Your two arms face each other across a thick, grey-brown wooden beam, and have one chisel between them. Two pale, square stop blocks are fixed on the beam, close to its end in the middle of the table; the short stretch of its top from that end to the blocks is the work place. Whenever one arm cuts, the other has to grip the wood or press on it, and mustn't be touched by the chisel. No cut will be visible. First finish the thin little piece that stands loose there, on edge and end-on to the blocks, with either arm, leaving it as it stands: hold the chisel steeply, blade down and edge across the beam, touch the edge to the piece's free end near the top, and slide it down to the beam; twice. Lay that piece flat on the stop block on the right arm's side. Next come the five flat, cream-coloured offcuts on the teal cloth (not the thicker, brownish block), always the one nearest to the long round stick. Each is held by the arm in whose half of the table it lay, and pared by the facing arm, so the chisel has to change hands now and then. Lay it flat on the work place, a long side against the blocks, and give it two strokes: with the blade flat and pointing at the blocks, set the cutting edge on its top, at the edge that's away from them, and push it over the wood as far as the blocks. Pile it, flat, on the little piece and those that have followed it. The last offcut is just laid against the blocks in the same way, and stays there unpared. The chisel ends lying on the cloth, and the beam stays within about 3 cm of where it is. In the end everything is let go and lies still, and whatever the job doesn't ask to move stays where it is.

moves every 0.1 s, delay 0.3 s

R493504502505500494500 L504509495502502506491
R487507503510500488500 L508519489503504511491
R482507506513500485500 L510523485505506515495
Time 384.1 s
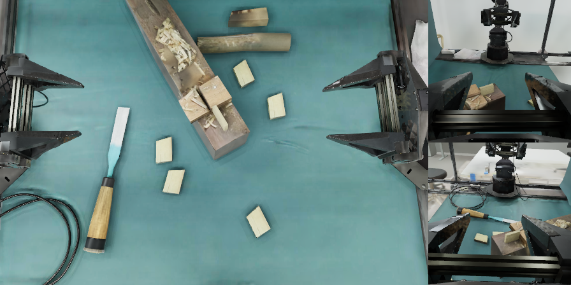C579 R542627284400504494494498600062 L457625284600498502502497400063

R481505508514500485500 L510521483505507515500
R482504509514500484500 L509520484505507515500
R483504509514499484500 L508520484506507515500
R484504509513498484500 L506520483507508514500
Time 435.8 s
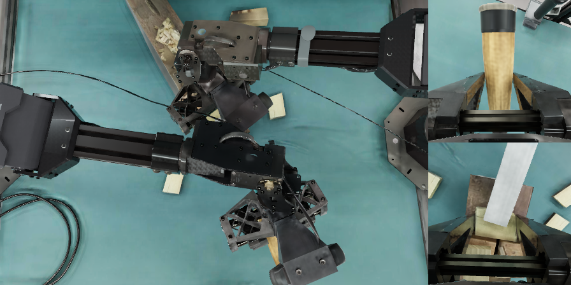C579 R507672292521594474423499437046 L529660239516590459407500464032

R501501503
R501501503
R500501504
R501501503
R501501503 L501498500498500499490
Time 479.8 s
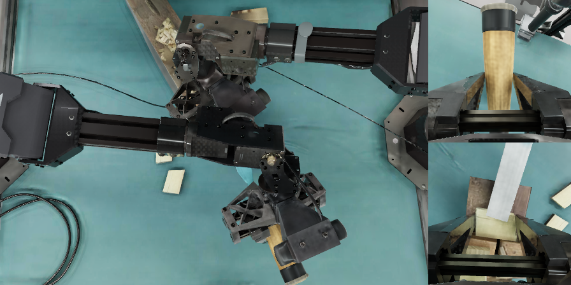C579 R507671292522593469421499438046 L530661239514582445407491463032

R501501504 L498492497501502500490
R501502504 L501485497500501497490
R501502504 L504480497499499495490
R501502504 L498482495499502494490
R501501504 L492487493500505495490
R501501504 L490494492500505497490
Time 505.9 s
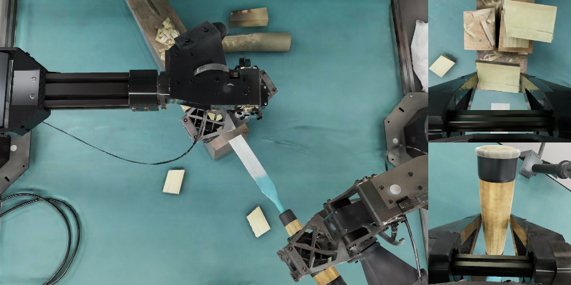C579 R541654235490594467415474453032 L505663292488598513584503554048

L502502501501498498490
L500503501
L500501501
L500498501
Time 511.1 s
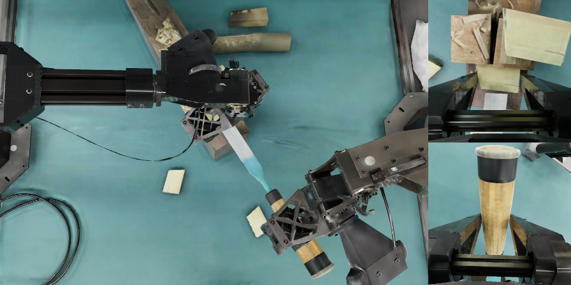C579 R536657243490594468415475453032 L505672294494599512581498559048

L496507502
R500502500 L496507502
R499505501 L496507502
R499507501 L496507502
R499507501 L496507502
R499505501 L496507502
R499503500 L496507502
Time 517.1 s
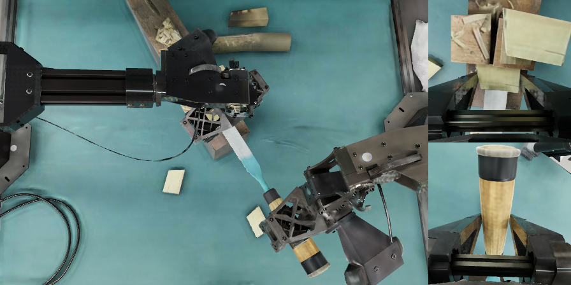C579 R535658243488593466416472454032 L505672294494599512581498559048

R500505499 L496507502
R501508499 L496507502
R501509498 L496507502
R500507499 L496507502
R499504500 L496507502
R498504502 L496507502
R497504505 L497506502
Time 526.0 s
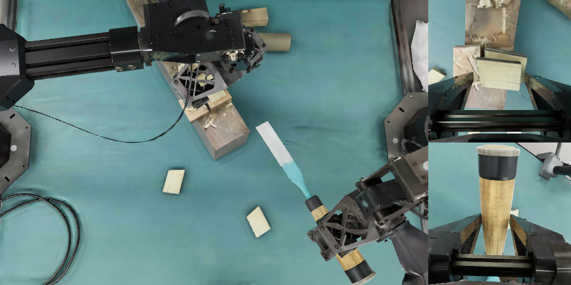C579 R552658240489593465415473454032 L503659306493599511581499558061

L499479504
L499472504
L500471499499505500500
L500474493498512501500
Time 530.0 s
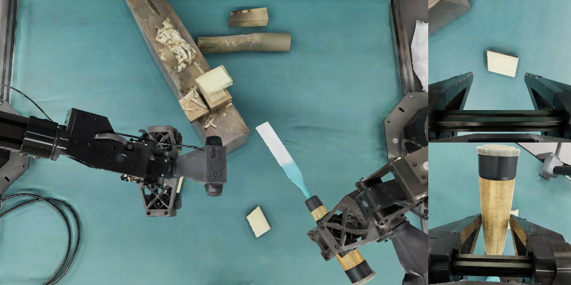C579 R552658240489593465415473454032 L485682267516599500500500400062

L496511499
L495512499500503500500
L495512499
L496509499
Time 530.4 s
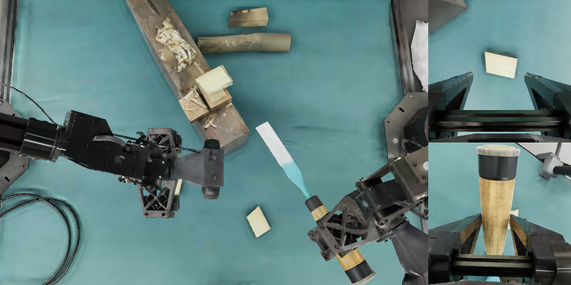C579 R552658240489593465415473454032 L485684267518598499498500400062

L496507500
L496506500
L496506500
L496506500
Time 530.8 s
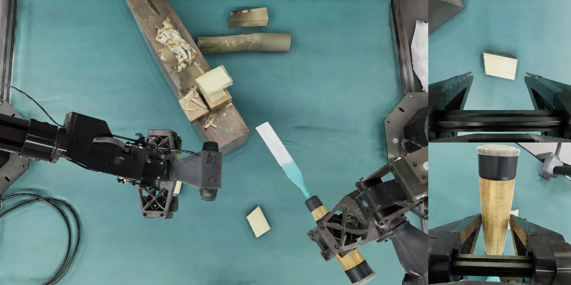C579 R552658240489593465415473454032 L484686267519598499496500400062

L497504500
L498502500
hold
hold
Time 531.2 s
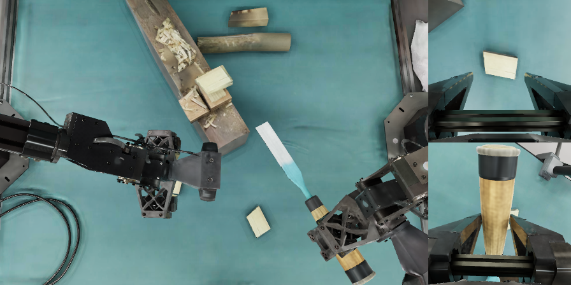C579 R552658240489593465415473454032 L484687267518598499496500400062

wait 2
L500510499
L501516499501500501500
L501516499
L500514499
L501512500
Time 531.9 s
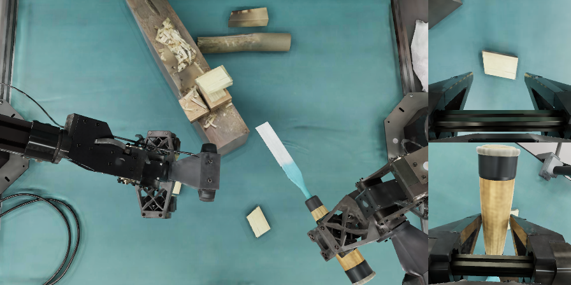C579 R552658240489593465415473454032 L483689266518598499495500400062

L500511501
L500507501
L500505501
L500506501
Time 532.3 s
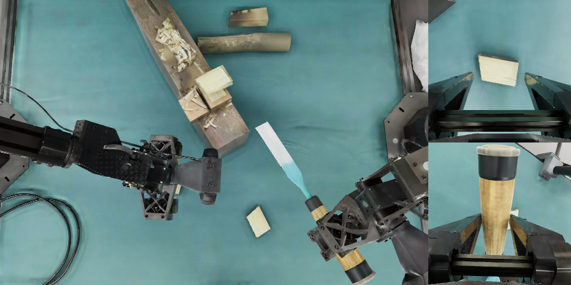C579 R552658240489593465415473454032 L483694266517599500494500400062

L499506501
L500507501
L500507501
L500505501
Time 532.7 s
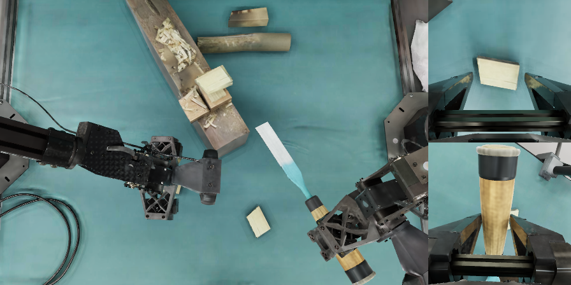C579 R552658240489593465415473454032 L483696266517599500494500400062

hold
hold
hold
hold
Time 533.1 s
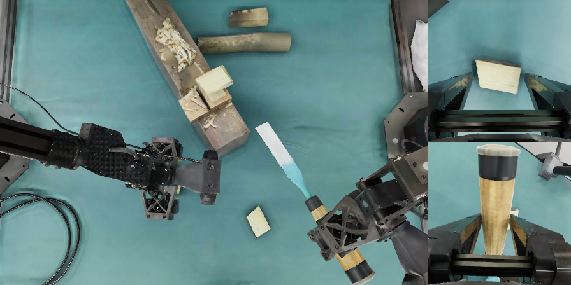C579 R552658240489593465415473454032 L483698266517599500494501400062

L500500501500500500460
L500500501500500500460
L500500500500500500460
L500500500500500500460
L500500500500500500460
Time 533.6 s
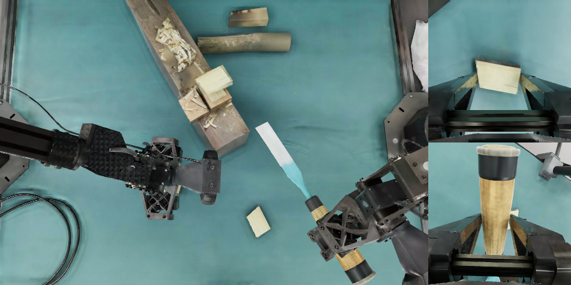C579 R552658240489593465415473454032 L483698266517599500495501400048

L500500501500500500460
L500500500
hold
hold
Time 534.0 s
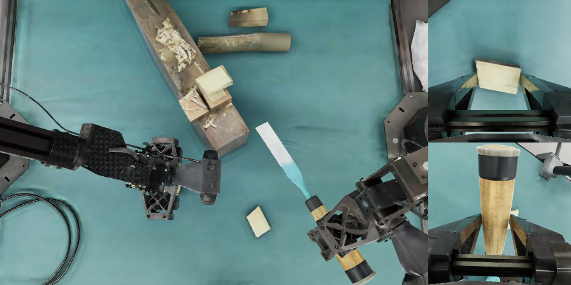C579 R552658240489593465415473454032 L483698266517599500495501400047

hold
L500488500
L500476500
L507464499497492498490
L517457496495485494490
L521459498494480494490
L521462500494479494490
L520465503494478495490
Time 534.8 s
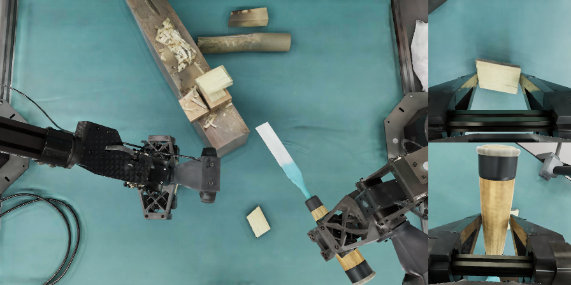C579 R552658240489593465415473454032 L482695266514599500497501400047

L519466504494478496490
L519467507494478497490
L518468509494479498490
L516470510495479499490
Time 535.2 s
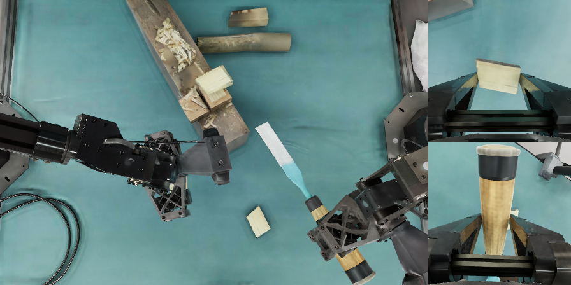C579 R552658240489593465415473454032 L487685266518598498526494404047

L516471512495478500490
L515474512495478501490
L514477515495479502490
L512481516496479503490
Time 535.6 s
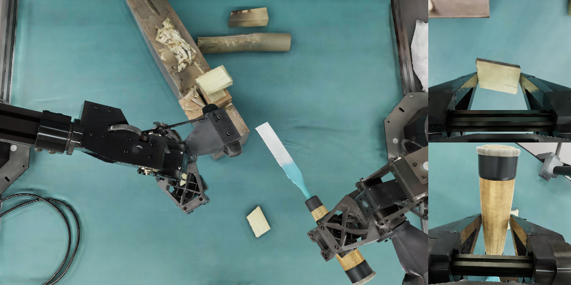C579 R552658240489593465415473454032 L491678268517598497551488415047

L511482517497479504490
L511483517497479505490
L511484518497479505490
L510485519498479506490
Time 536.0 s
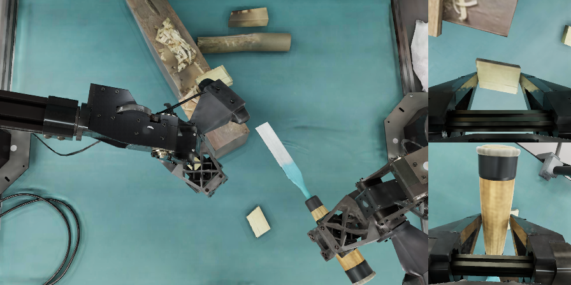C579 R552658240489593465415473454032 L495671273514599496572487432047

L509484519498479506490
L508485519499479506490
L509485518500479506490
L509485519501479506490
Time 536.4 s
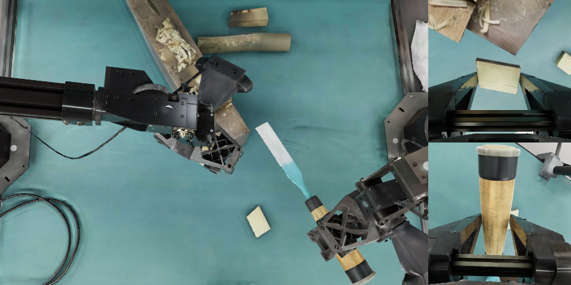C579 R552658240489593465415473454032 L497668278507600496588492454047

L508485518501480506490
L507485517502479506490
L507485517503479505490
L507485515504479505490
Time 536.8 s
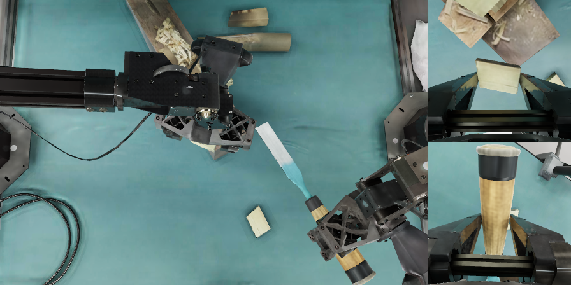C579 R552658240489593465415473454032 L499665283499600497598501478047

L507485513504479504490
L507485511505479503490
L507485510505479502490
R491498494 L507486508506479501490
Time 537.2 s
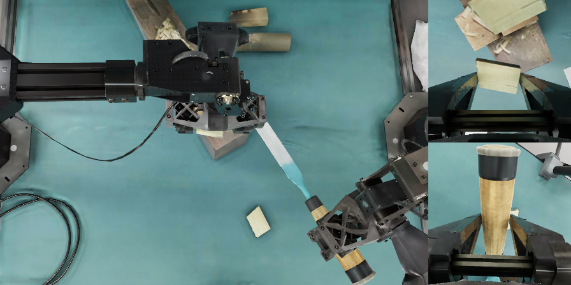C579 R552658240489593465415473454032 L501662288491600499600509505047

R483497488501500500490 L507487506507479501490
R477496481 L507489505507479500490
R475495479 L508491502507479498490
R483496485 L506492499505487498490
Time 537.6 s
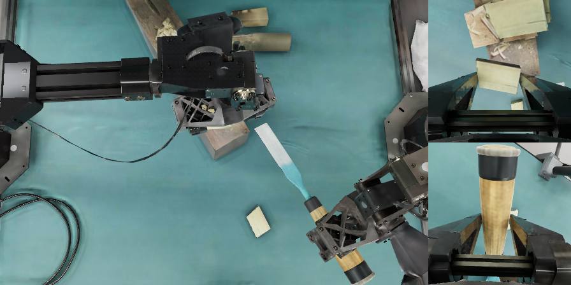C579 R551658239489593465415473454032 L503659290487599503594511531047

R485501494 L506500500505488497490
R485505499499500501490 L506506500506485497490
R487504501 L505505500505489497490
R490500501 L501507501503495499490
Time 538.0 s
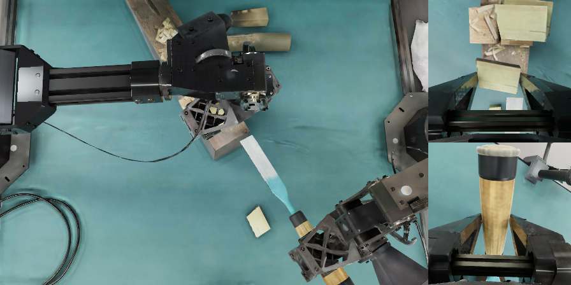C579 R545657234489593466415473454032 L505658291486599507585508553047

R492498502 L499507501
R494497501 L498507503
R494498501 L497506503
R494498501 L497504503501498499490
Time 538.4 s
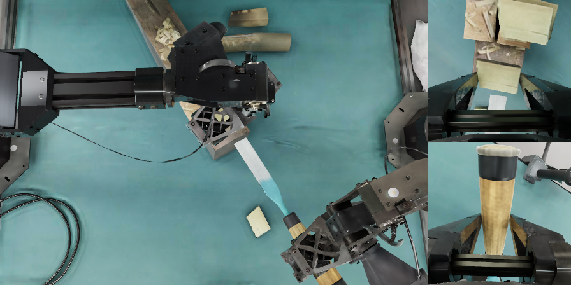C579 R543659233490593465416473453032 L507662291488599510578503562047

R496498501 L498502504
R498498500 L498500504
L499498504
L498495504
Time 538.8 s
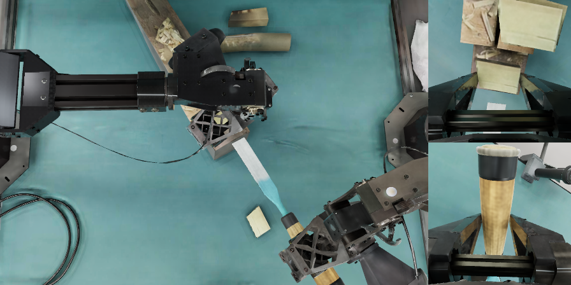C579 R542658233489593465416473454032 L507666291488599511578503562047

L498493504
L499491504
L499490504
L499490504
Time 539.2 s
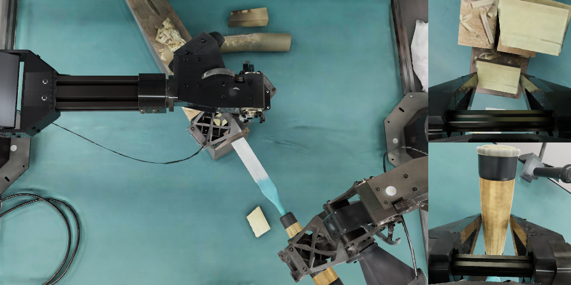C579 R542658233489593465416472454032 L507669291488599511578503562047

L499490504
L499490504
L500490502
L500493500
L501496500
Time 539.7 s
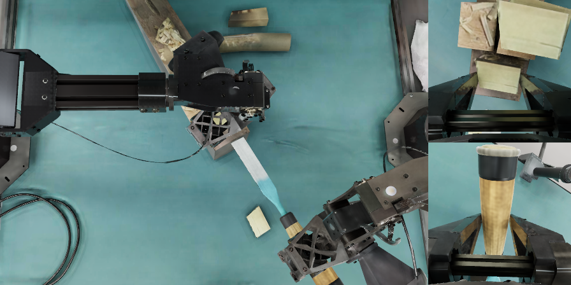C579 R542658233489593465416472454032 L506669292487599511578503563047

L501498500
hold
hold
L501506500499499498490
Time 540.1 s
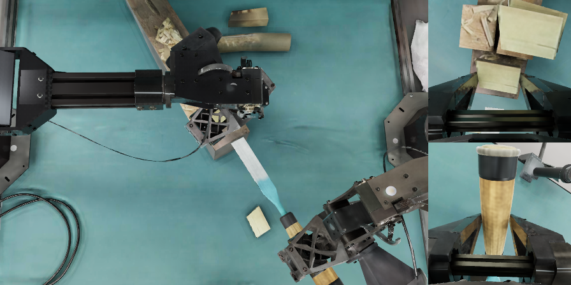C579 R542658233489593465416472454032 L506667292488599511577502563047

L501513501499499497490
L499518499
L497520498
L496516498
L497512498
L496507500
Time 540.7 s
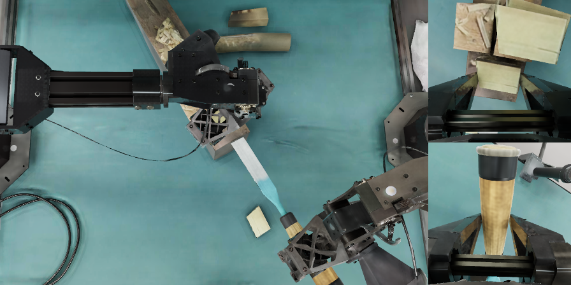C579 R542658233489593465416472454032 L507669293491599511577500564047

L495507502
R495499509 L494508505
R492499516501499499490 L493507507
R491499517 L493507507
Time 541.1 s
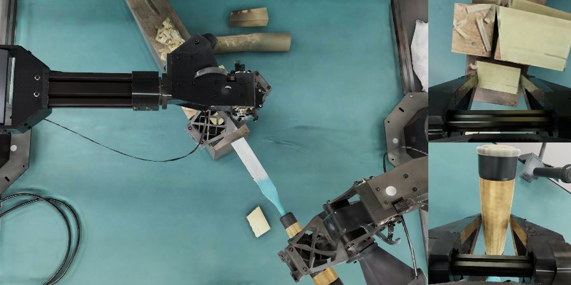C579 R542658233489593465416472454032 L506672293492599511577499564047

R491500516 L494507507
R494501513501499499490 L495507505
R495501511 L495507504
R495502510 L495507505
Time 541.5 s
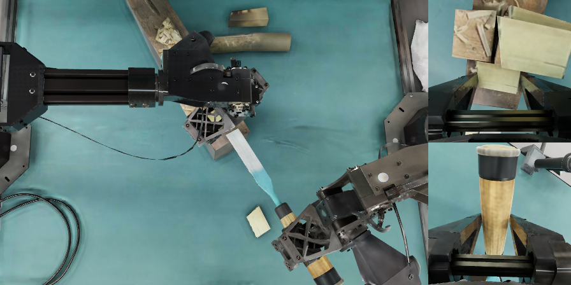C579 R539657238489593466416473453032 L506672294493599510577499564047

R496502507501500499490 L495507505
R497504506 L495507504
R497506505 L496507504
R497508506 L496507502
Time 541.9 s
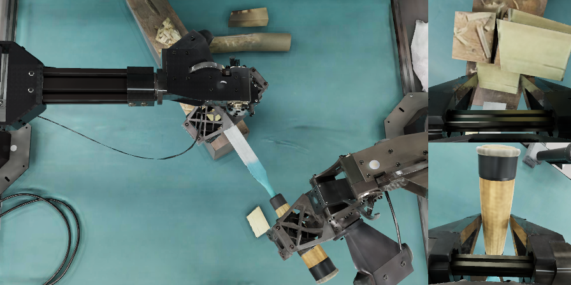C579 R537657241490594466416474452032 L505672294493599510577499564047

R499507505 L496507502
R501505503 L496507503
R502504502 L497507502
R502504502 L497507503
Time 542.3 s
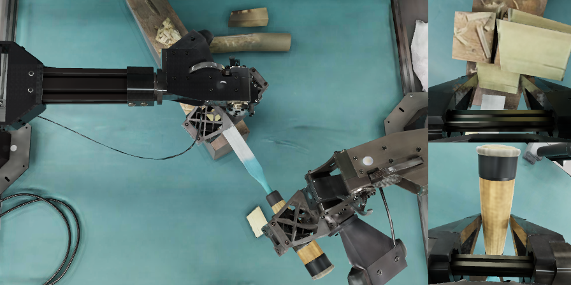C579 R536658243490594466416473452032 L505672294493599510577499564047

R502505502 L497507502
R502504502 L497507502
R502504501 L497507502
R502503501 L497507502
R501502501 L497507502
R501501500 L497507503
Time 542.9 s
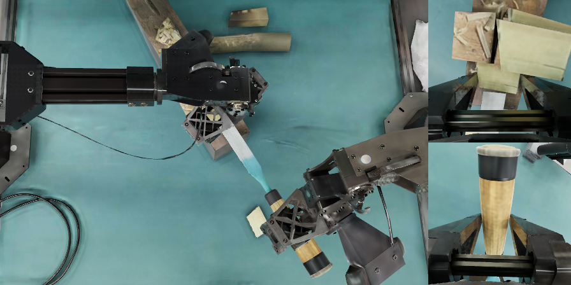C579 R536659243490594466416474452032 L505672294493599510577499564047

L497507503
L497507503
L497507502
L497507502
R499502500 L497507502
R499504499 L497507503
R499506499 L497507503
R499506499 L497507503
R499504499 L497507503
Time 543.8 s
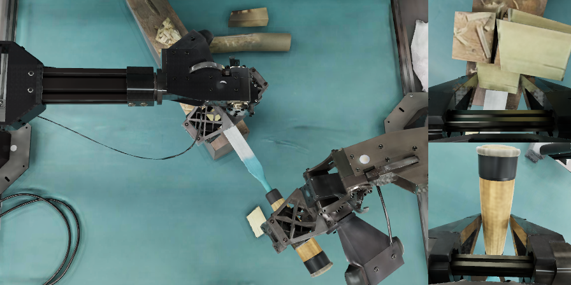C579 R536660243490594467416474452032 L505672294493599510577499564047

R500503500 L497507503
R499502502 L497507503
R497501505 L497507503
R496501507 L497507502
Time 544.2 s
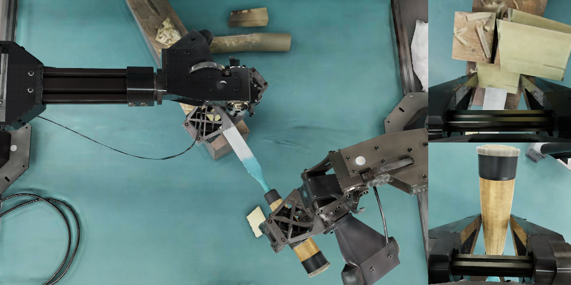C579 R536661243490594467416474452032 L505672294493599510577499564047

R495501508 L497507502
R496500505 L497507502
R496500505 L497507502
R495499505 L497507502
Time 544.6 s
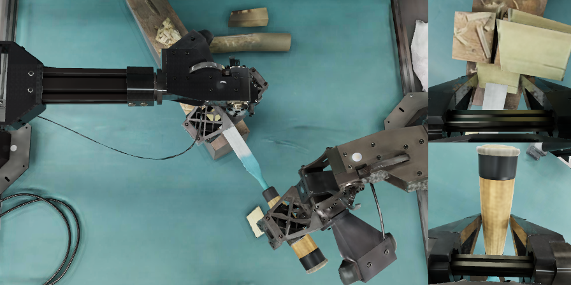C579 R535662244490594467416474452032 L505672294493599510577499564047

R495499505 L497507502
R494499505 L497507503
R493498506 L497507503
R494497505 L497507502
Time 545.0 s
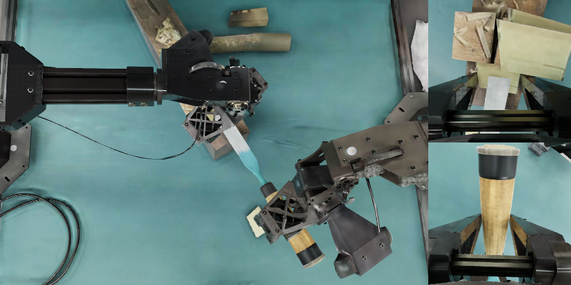C579 R534663246491594467416475452032 L505672294493599510577499564047

R493496505 L497507503
R493497505 L497507503
R494497503 L497507502
R495496502 L497507503
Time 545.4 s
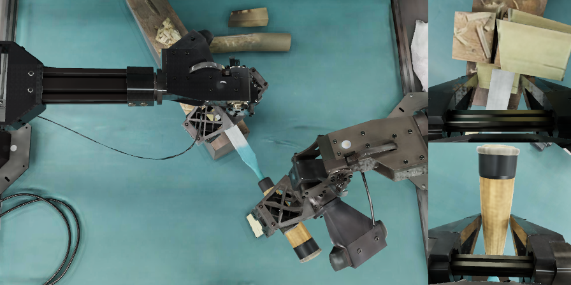C579 R533663249491594467416476452032 L505672294493599510577499564047

R495496500 L497507503
R495496501 L497507502
R495496501 L497507502
R496496501 L497507502
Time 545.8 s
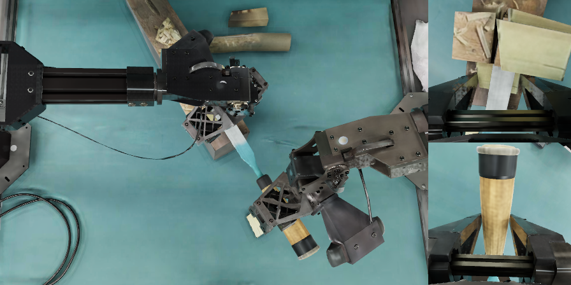C579 R533664249492594467416476452032 L505672294493599510577499564047

R496496501 L497507503
R497497501 L497507503
R498498501 L497507502
R499499501 L497507502
R499499501 L497507503
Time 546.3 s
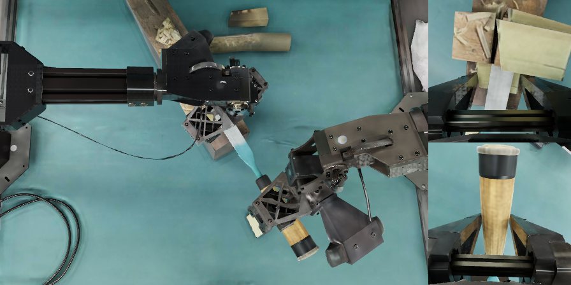C579 R532663249492594466416475452032 L505672294493599510577499564047

R499499501 L497507503
R500492498497500501490 L497507503
R502484494494500502490 L497507503
R505485490495500501490 L497507502
R507488487497501501490 L497507502
R509493485 L497507503
R511495484 L497507503
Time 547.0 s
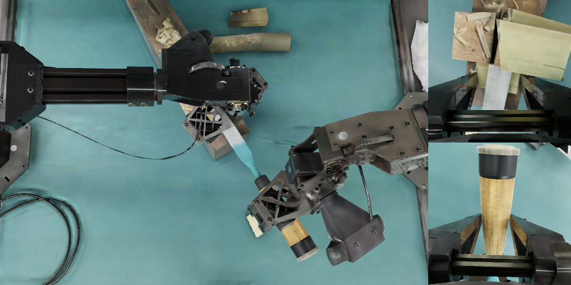C579 R532662249491593465416474452032 L505672294493599510577499564047

R511497485 L497507503
R510498488 L497507503
R510501488 L497507502
R511504489 L497507503
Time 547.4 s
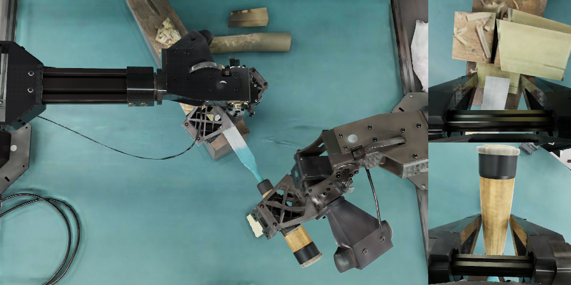C579 R533659247489592463416471454032 L505672294493599510577499564047

R511505490 L497507503
R510503492 L497507502
R509502493 L497507503
R509502494 L497507502
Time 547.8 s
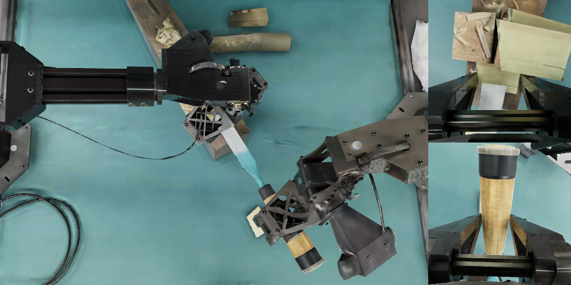C579 R533658245488592463417470454032 L505672294493599510577499564047

R509502494 L497507503
R509502494 L497507502
R508501495 L497507503
R505500497 L497507503
R502500498 L497507503
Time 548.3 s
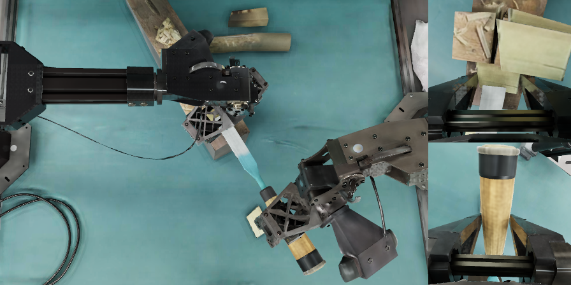C579 R534659244488592463416471454032 L505672294493599510577499564047

L497507502
L497507503
L497507503
R500503500 L497507503
